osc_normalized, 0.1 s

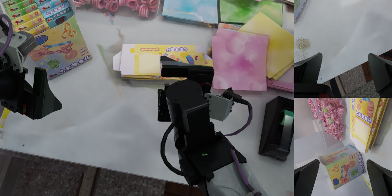R 433 23 163, 85 25 -45, -45 -9 -89, 87. L 315 277 142, 57 -37 -73, -23 -93 29, 87. Camera 157 -16 697, 37 11 -92, 28 -96 0

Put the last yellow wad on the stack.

[-0.020, -0.007, 0.021, 0.001, -0.004, -0.002, -1.00, 0.000, 0.000, 0.000, 0.000, 0.000, 0.000, -1.00]
